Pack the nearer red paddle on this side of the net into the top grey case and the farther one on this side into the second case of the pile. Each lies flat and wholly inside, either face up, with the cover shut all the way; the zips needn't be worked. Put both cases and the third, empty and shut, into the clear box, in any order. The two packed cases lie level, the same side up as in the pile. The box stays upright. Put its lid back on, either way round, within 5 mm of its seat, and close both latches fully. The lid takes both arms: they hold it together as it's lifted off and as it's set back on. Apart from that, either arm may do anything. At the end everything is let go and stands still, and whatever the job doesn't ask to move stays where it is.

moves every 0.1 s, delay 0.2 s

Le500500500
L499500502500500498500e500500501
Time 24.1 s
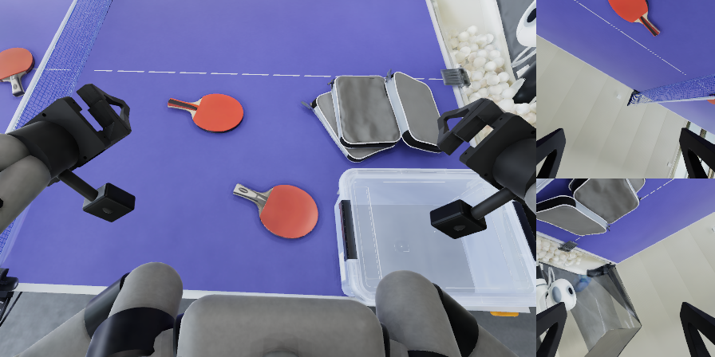C565 R569583304503562579415461534090e602613213 L441583310502562579414541469089e404613219

L498500504499500497500e499500503
L497500507499500495500e498501505
L495499509499500493500e498501506
L493498511499499492500e498502507
L492497513499499490500e497502509
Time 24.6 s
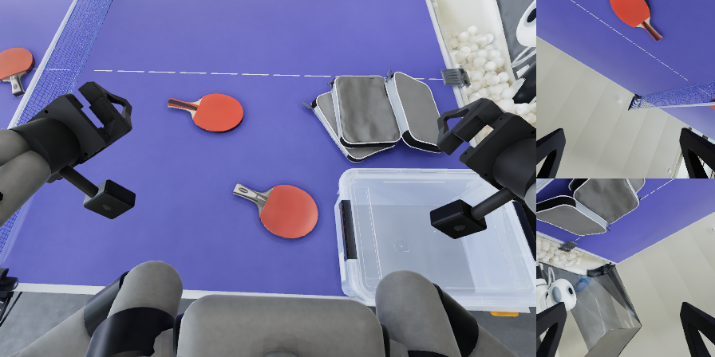C565 R569583304503562579415461534090e602613213 L441584311505564577416544470089e404613220

L493497515499499489500e497502510
L491497517499499488500e497502511
L492498518499499488500e497502512
L491499520498499487500e497502513
L492500522497499486500e496502514
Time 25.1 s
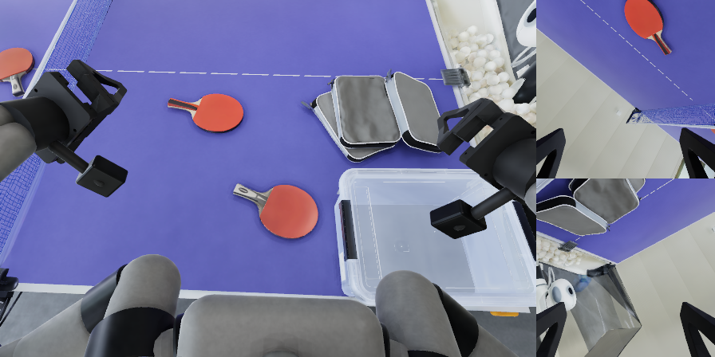C565 R569583304503562579415461534090e602613213 L439585318517565574424556468089e402614225

L492501523497499485500e497501515
L494502524497500485500e497502516
L495504526496499485500e497501517
L497506528495499485500e497500519
L499507528494500485500e497500519
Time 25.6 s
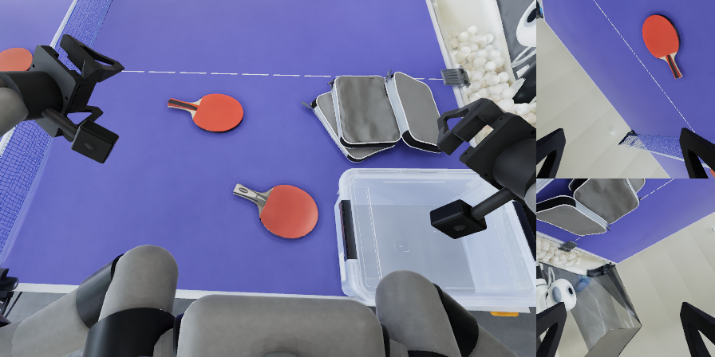C565 R569583304503562579415461534090e602613213 L437588330533565568439570463089e401614233

L501509528493500485500e498499520
L503510528493499485500e498498519
L507513528492499486500e499498519
L509516528491500487500e499497521
L513517527491500488500e500496521
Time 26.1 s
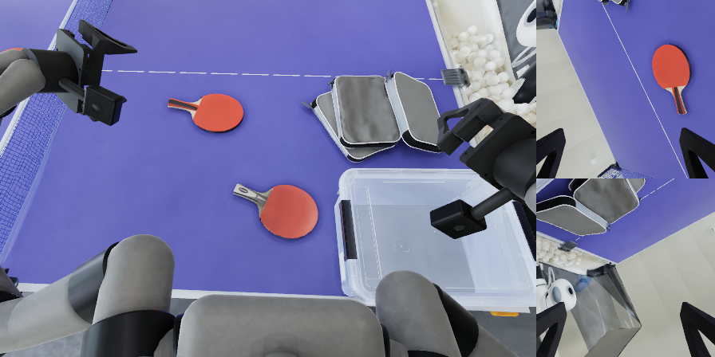C565 R569583304503562579415461534090e602613213 L441595344552564557460577451089e400614244

L515518526490500489500e500495520
L518521523489500490500e501494520
L520523521489500491500e502494519
L523525519489500493500e502493519
L525528516488500494500e503492519
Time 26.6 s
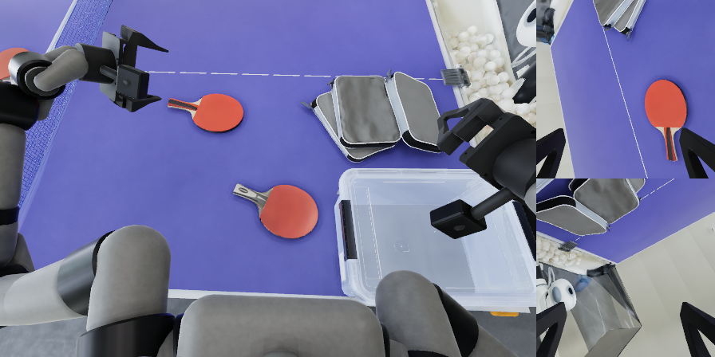C565 R569583304503562579415461534090e602613213 L450606354564563543471572437089e400612253

L526528512488500495500e503491518
L526530508488501497500e503491517
L526532504487501499500e504490516
L526533501487501500500e504490515
L525533497488501501500e504489514
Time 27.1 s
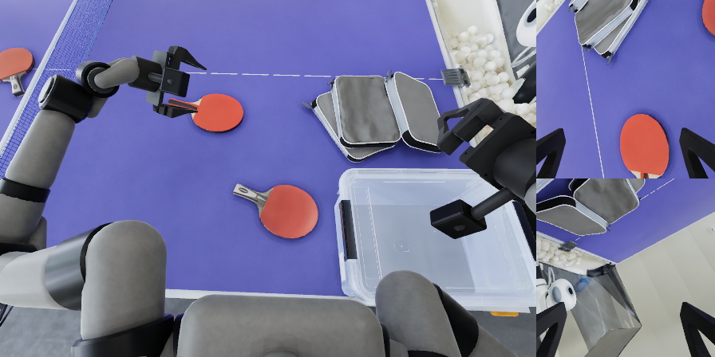C565 R569583304503562579415461534090e602613213 L466625358571567523474555421089e402608262

L523534494489500502500e504489512
L521534490489500504500e504489511
L518535487489501505500e504489510
L516534485490501505500e505489510
L512533484491501506500e504489508
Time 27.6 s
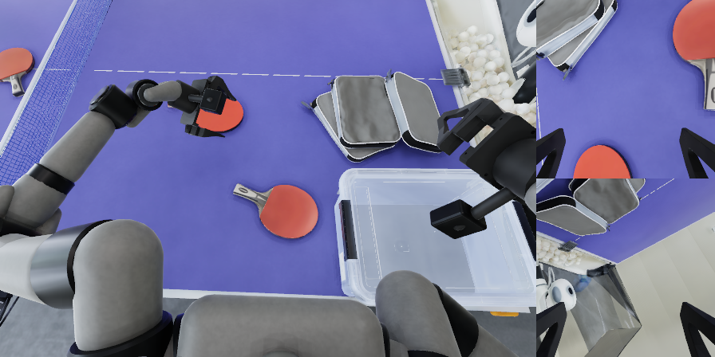C565 R569583304503562579415461534090e602613213 L478642353569572507469538413089e404603267

L509532482492501507500e504489507
L505531482492501507500e504490506
L503529481492500507500e504490505
L500527481493500508500e503491505
L499525481495501508500e503491504
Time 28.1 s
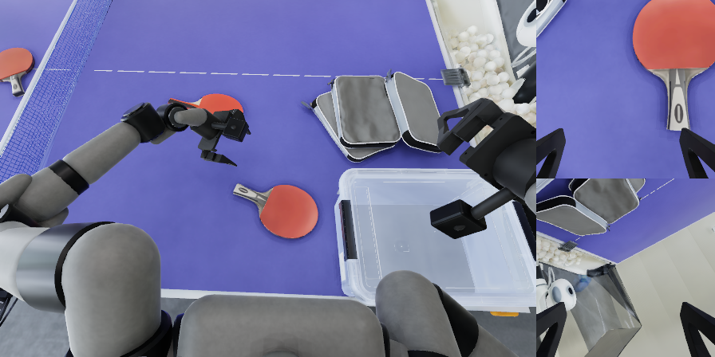C565 R569583304503562579415461534090e602613213 L484659341561579492463519409089e406598270

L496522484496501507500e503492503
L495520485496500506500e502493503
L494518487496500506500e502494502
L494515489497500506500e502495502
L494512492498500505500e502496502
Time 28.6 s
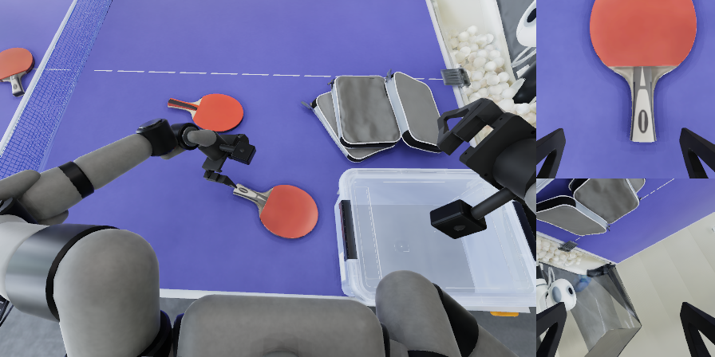C565 R569583304503562579415461534090e602613213 L483671331551584482459505409089e408594272

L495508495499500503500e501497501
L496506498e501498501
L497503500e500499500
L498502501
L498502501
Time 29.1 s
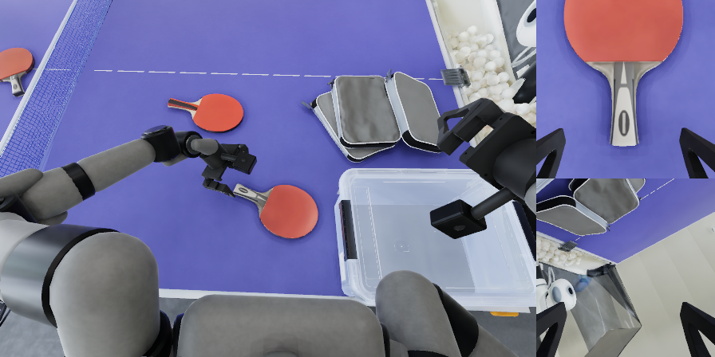C565 R569583304503562579415461534090e602613213 L482675327547586479458501409089e408593272

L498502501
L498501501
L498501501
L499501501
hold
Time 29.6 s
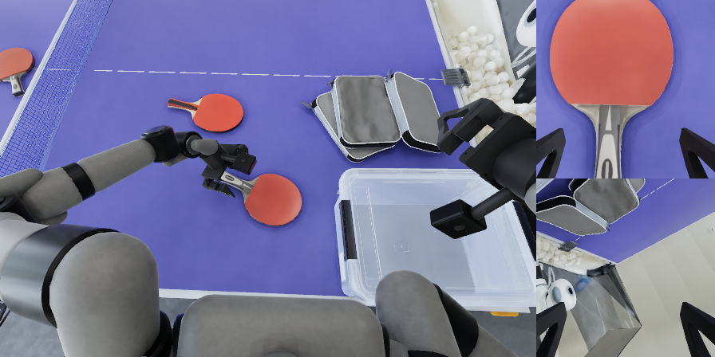C565 R569583304503562579415461534090e602613213 L482675327547586479458501409089e408592272

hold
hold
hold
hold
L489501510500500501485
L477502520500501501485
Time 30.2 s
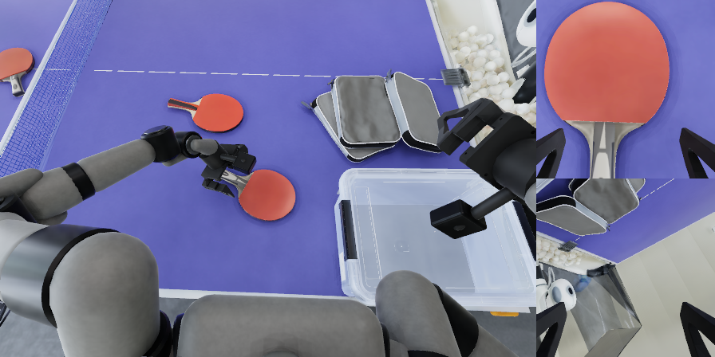C565 R569583304503562579415461534090e602613213 L482675327546586480459501409089e408593273

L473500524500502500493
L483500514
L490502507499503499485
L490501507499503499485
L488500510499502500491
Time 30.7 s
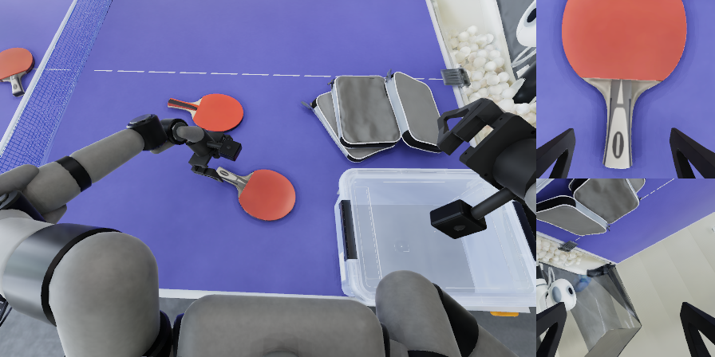C565 R569583304503562579415461534090e602613213 L472676336546587480458501409067e409594274

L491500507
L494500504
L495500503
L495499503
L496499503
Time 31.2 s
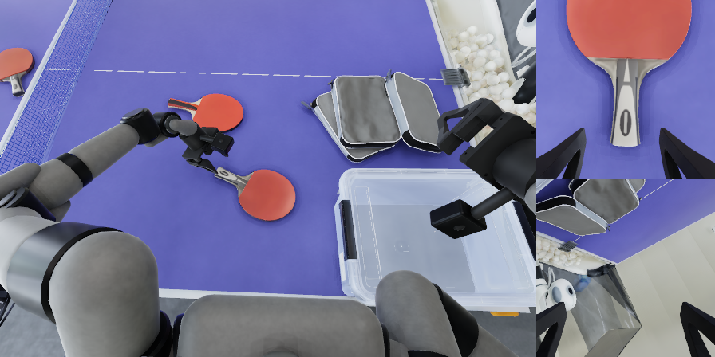C565 R569583304503562579415461534090e602613213 L467676341545587480458501409057e410596276

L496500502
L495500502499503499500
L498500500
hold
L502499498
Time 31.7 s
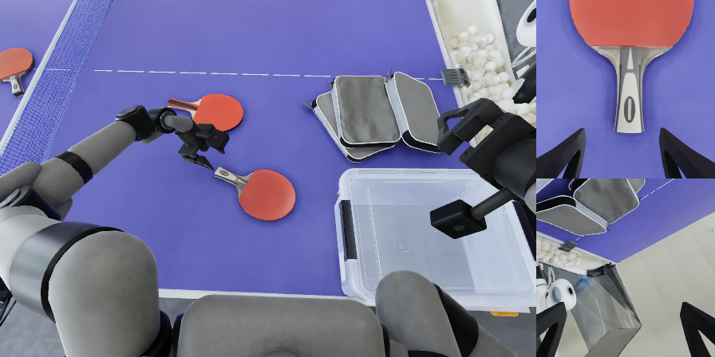C565 R569583304503562579415461534090e602613213 L464677344545587479457501410057e411597277

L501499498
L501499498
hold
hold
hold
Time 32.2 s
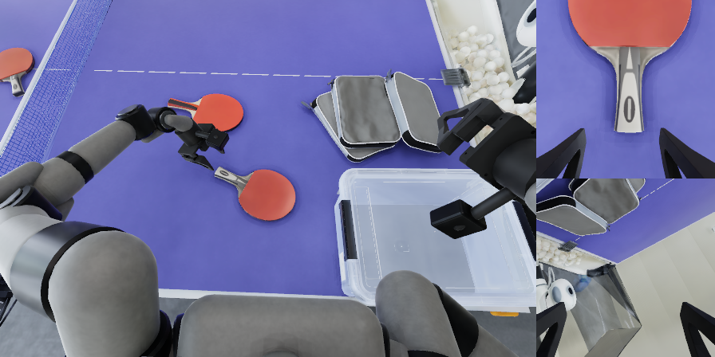C565 R569583304503562579415461534090e602613213 L465676343545587478456501410057e411597277

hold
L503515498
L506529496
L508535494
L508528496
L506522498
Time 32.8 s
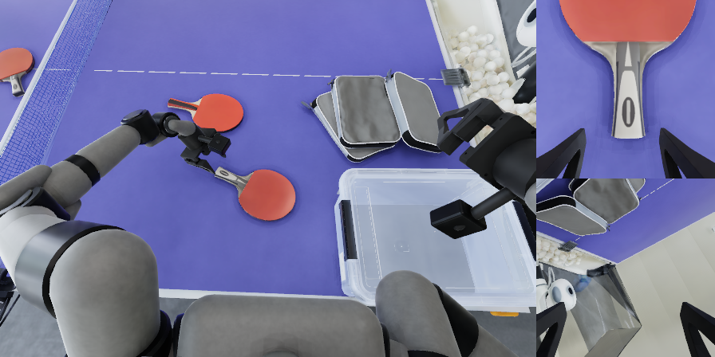C565 R569583304503562579415461534090e602613213 L466685342545587477455499411057e413601278

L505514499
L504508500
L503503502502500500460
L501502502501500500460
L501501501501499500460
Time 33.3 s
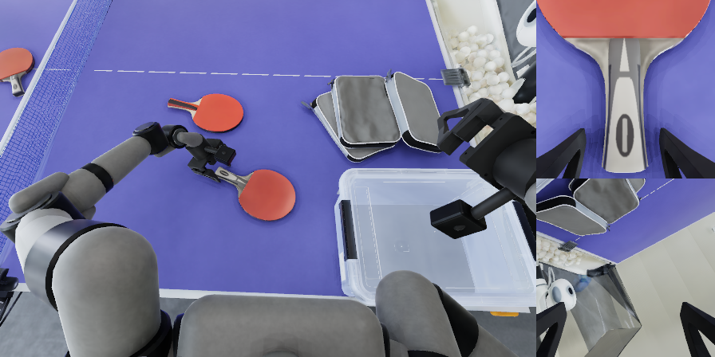C565 R569583304503562579415461534090e602613213 L467691341545586477455499411050e415606278

L501500501501499500471
L501500501501499500471
L501500502501499500471
L501482502
L501465500
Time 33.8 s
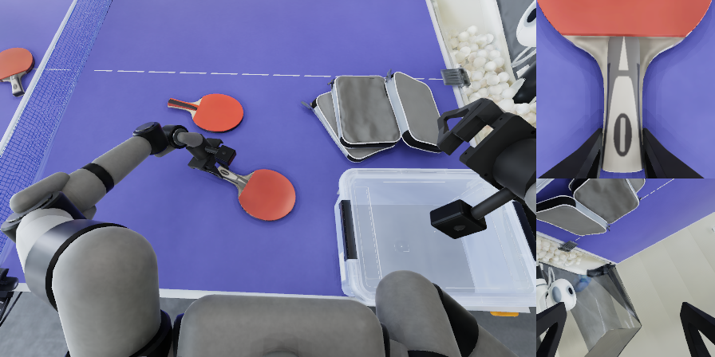C565 R569583304503562579415461534090e602613213 L467691341545587478455500411030e415605278

L501452501
L498449505
L497470501
L499489498
L500500495
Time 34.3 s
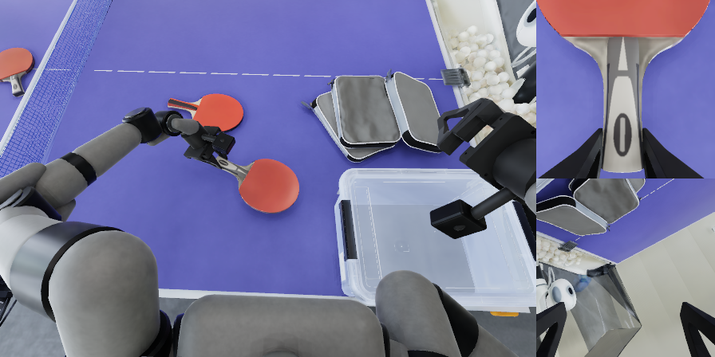C565 R569583304503562579415461534090e602613213 L468674343545587481456503410030e411597276

L501501495
L501499496
L501499497
hold
hold
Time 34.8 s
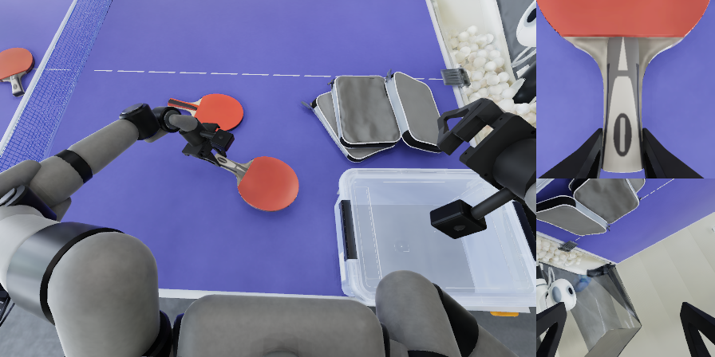C565 R569583304503562579415461534090e602613213 L468674342545587479455502410030e411595276

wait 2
L486499506
L473499512
L463498518501498500490
L477498512
L480498511501496500490
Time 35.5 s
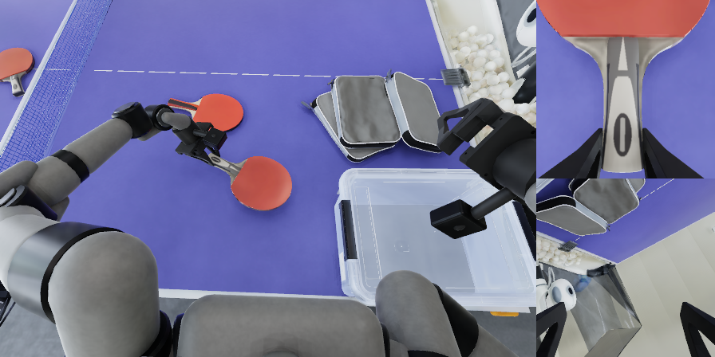C565 R569583304503562579415461534090e602613213 L461674344544587478456500410030e411596276

L475498514501493499490
L475498514502493500490
L478499511502490501490
L479498512503485501490
L475498516504480501490
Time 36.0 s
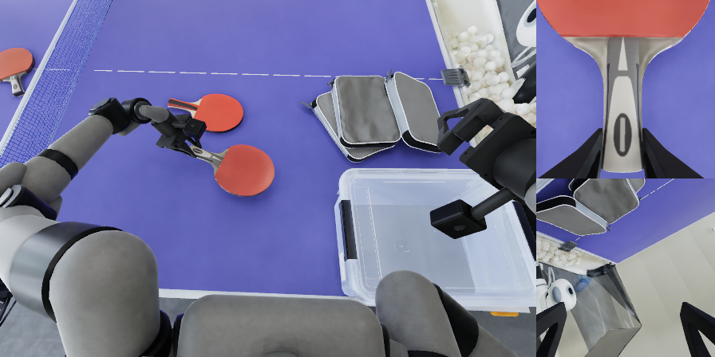C565 R569583304503562579415461534090e602613213 L449674349546587483465500406030e410596276

L472499514503479502490
L474499513503480502490
L476499513503480502490
L475500513503480502490
L474500513504480502490
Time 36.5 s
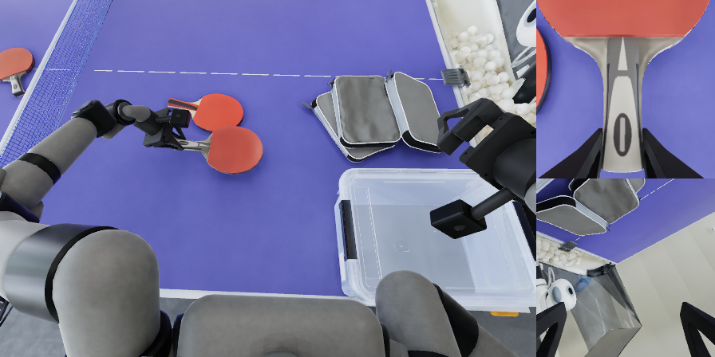C565 R569583304503562579415461534090e602613213 L437673357546589503501503400030e407592272

L475499513504480502490
L475499513503480502490
L475499513503480502490
L474499514504480502490
L473499514504480503490
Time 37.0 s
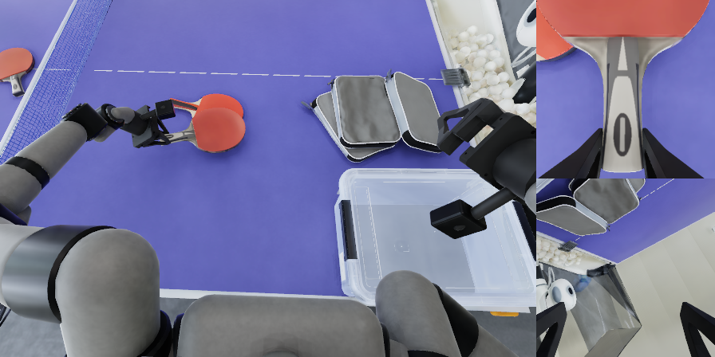C565 R569583304503562579415461534090e602613213 L426674362539589521535507407030e405591270

L473497515504480502490
L472495516504480502490
L471495517504479503490
L471497516504479503490
L475497516504480502490
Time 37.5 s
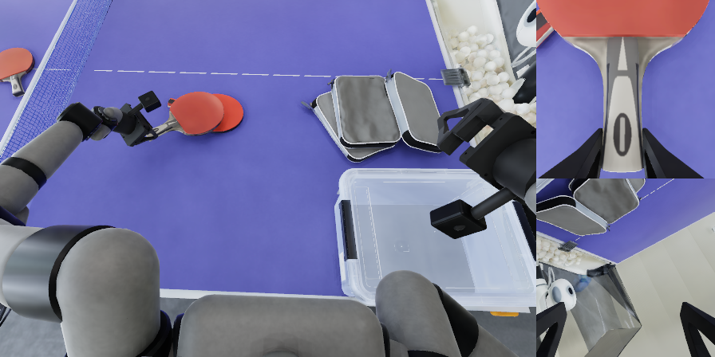C565 R569583304503562579415461534090e602613213 L414675367528590535562511422030e405591270

L473497516504480502490
L471497515504479503490
L473497515503479503490
L476497514503481502490
L484496511503488502490
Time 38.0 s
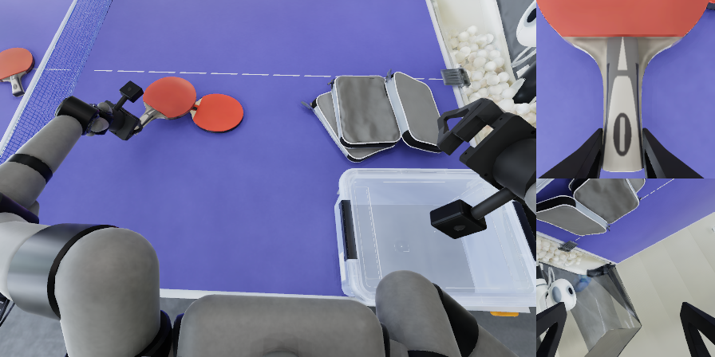C565 R569583304503562579415461534090e602613213 L401675373510589545585516449030e407594273

L486495510503490502490
L485497509502489502490
L484495510503490502490
L488495508503492502490
L490494508503493501490
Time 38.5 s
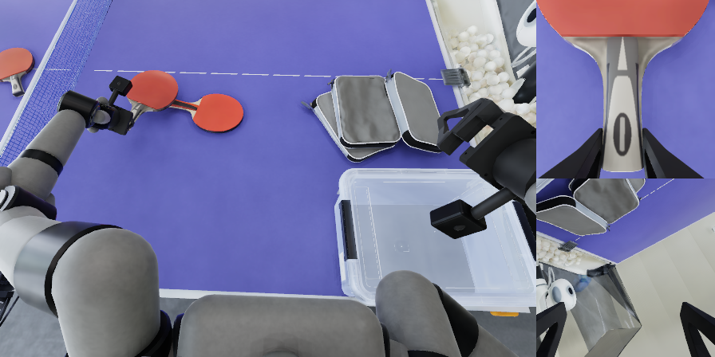C565 R569583304503562579415461534090e602613213 L394675377499588548593518468030e410597277

L489495507502493502490
L489496506502493502490
L490494507502494502490
L490493507502495502490
L492494506502496502490
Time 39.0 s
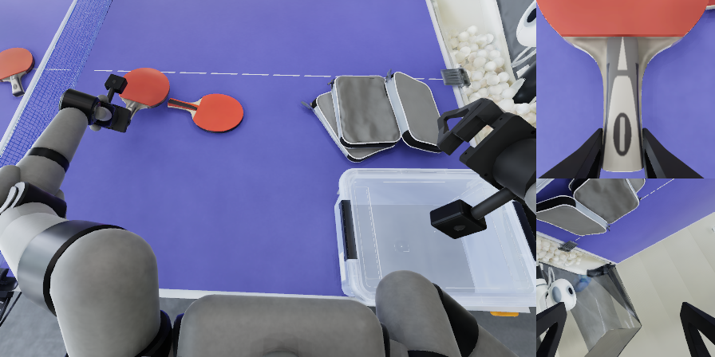C565 R569583304503562579415461534090e602613213 L391675379493587549596519479030e412599279

L494493505502498502490
L494493504
L493494503
L494494504
L494494504
L495494503
